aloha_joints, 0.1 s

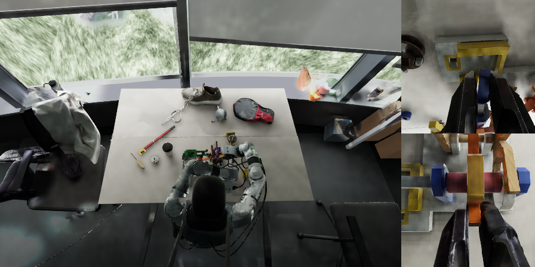R joints -80 -41 89 58 50 -16 72, 334 -92 51, -8 63 -77, 99 13 0, 10. L joints -115 -1 -105 14 -8 13 -71, 225 -78 57, 22 16 -96, -11 98 14, 11. Camera -92 37 1154, 46 1 -89, 7 -100 2
[-2.006, -0.013, -1.836, 0.240, -0.139, 0.233, -1.231, 0.13, -1.404, -0.709, 1.553, 1.004, 0.866, -0.286, 1.264, 0.12]

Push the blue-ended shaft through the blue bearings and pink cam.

[-1.997, -0.003, -1.852, 0.263, -0.128, 0.215, -1.218, 0.00, -1.404, -0.709, 1.553, 1.004, 0.866, -0.286, 1.264, 0.00]
